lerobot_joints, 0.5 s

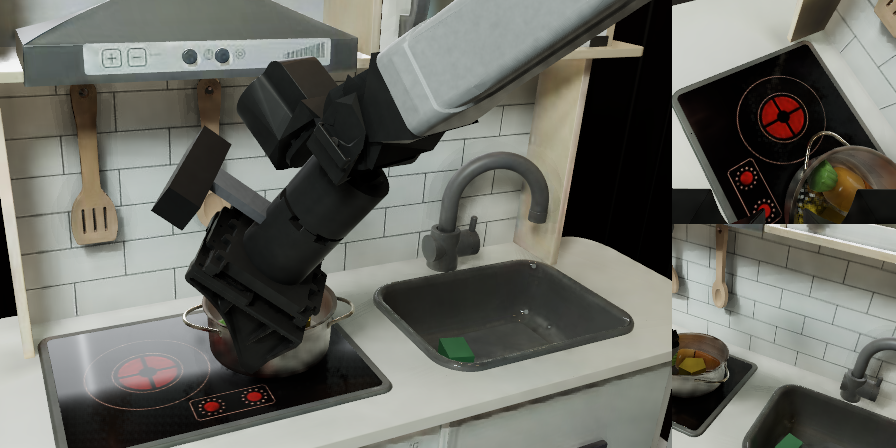R joints 21 104 65 -15 -13 -38, 394 164 45, 45 42 -79, 84 -50 20, 33. Camera -120 342 384, 83 -40 -38, -42 -91 4
{"j1.pos": 20.8, "j2.pos": 104.1, "j3.pos": 64.7, "j4.pos": -14.9, "j5.pos": -13.4, "j6.pos": -37.8, "grip.pos": 44}

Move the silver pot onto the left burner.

{"j1.pos": 20.5, "j2.pos": 105.7, "j3.pos": 66.9, "j4.pos": -16.2, "j5.pos": -13.1, "j6.pos": -38.5, "grip.pos": 0}
